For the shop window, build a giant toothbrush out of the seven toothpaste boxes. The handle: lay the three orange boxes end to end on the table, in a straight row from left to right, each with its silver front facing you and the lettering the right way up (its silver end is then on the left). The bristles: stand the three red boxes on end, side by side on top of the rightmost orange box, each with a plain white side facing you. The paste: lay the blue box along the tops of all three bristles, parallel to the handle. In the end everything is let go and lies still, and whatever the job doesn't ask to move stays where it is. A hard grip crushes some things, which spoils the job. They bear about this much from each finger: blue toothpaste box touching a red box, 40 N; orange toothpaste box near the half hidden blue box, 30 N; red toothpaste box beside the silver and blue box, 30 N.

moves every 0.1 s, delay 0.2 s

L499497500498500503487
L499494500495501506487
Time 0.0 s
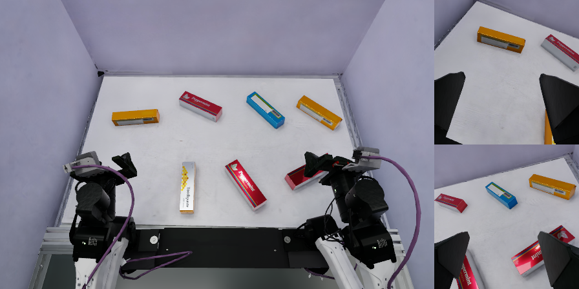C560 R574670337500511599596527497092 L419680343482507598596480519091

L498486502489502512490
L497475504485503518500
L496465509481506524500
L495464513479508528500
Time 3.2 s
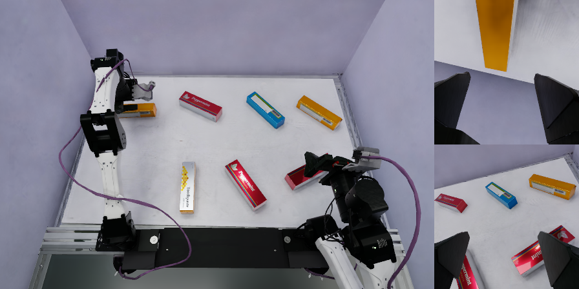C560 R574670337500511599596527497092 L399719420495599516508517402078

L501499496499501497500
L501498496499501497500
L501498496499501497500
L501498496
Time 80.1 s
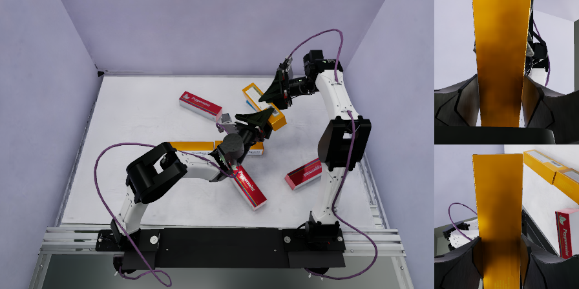C560 R534678390407537506537593498037 L544675379550482585466406501042

R499499499500500501540
R499500499500500500517 L499495499
R500500499500500500513 L499494499502500498500
R500501500500500500505 L499494499502500498500
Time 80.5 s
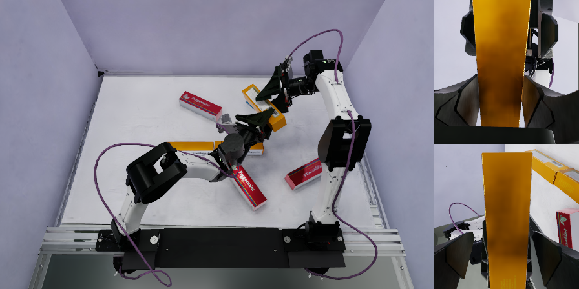C560 R534677390407536506536593498087 L544677379551484585468405502042

L499494499
R500502500 L499494499
R500502500 L499494499
R500502500 L499495499
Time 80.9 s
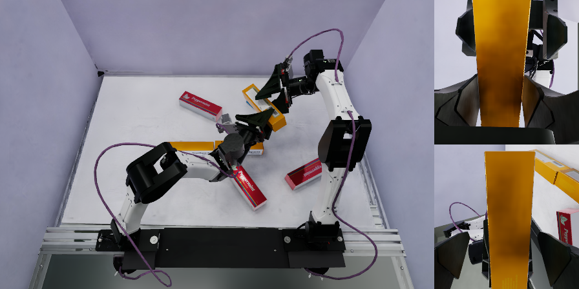C560 R534677390407536506536593498091 L544676379551484585467405502042

R500502500 L500497499
R500502500
hold
R503501501 L494503498
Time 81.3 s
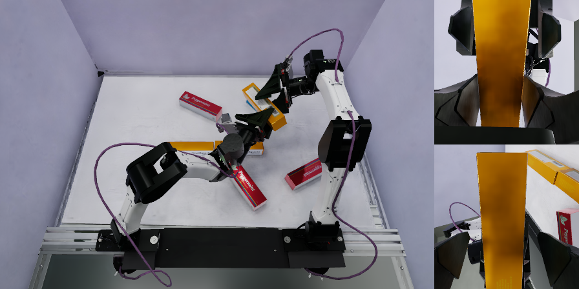C560 R534677390407536506536593498091 L544675379550482585466406501042

R506499503 L488506495
R514496505501500499500 L473510503497496506500
R520493507 L459513512493493512500
R534492511514500497500 L442508522491489517500
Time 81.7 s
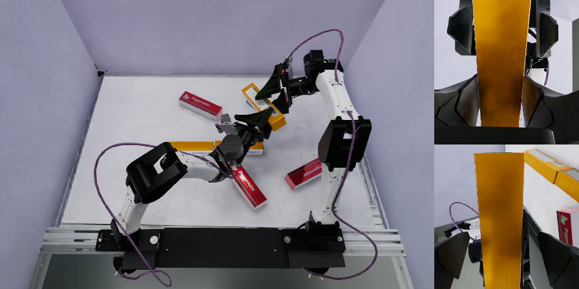C560 R534676390407536506536593498091 L543676378550482585466406501042

R545494512522500496500 L431507529488486521500
R526495505530497489500 L426517526485485524500
R502494501535493482500 L426528519483486526500
R472492495535491476500 L425540510480486528500
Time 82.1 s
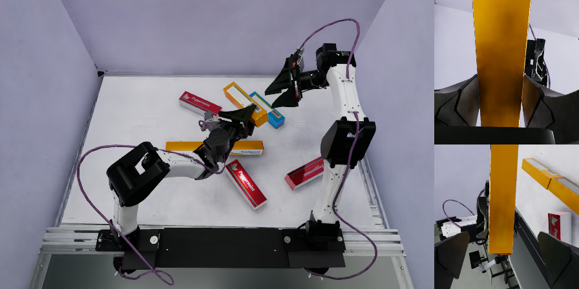C560 R543671392408536513538592511092 L527677385543493590476403504042

R452485492537491472500 L422546505478486528500
R446478493536495474500 L421549499477486527500
R448477499534501477500 L419550495476486526500
R459478506529507483500 L419552490475486526500
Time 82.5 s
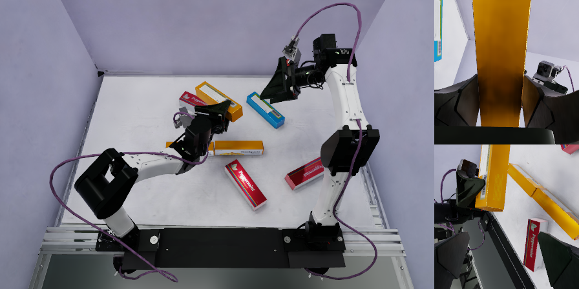C560 R535666388413547516549576543092 L506681390529513595494401515042

R466479511526510487500 L419554487474486526500
R475482514521512492500 L419556483472486525500
R480483515518512495500 L419557481470486525500
R488487516514511496500 L420556478468486524500
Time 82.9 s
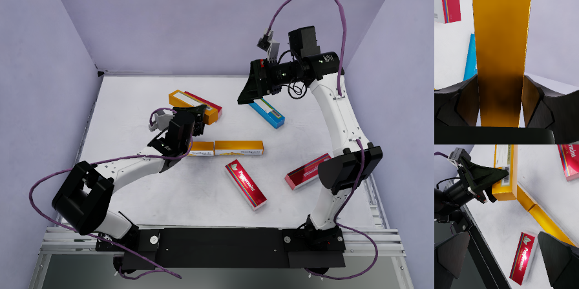C560 R519657381419552528556553564092 L484689391512534593509406533042

R492489516511510497500 L421554476466485524500
R497494517508508498500 L424546476465485522500
R500498516506507498500 L427536478466485521500
R501499515505506498500 L429535481463484520500
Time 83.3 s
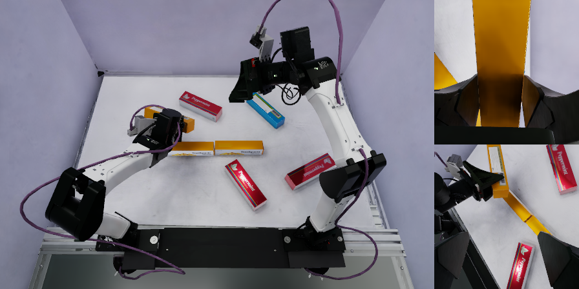C560 R514652381422550537560545566092 L462703388491557582520421558042

R501500513504506498500 L429541480459484519500
R501500512504505498500 L429543477456484518500
R501499512504505498500 L429540472455484516500
R500500510503504498500 L433537465453484514500
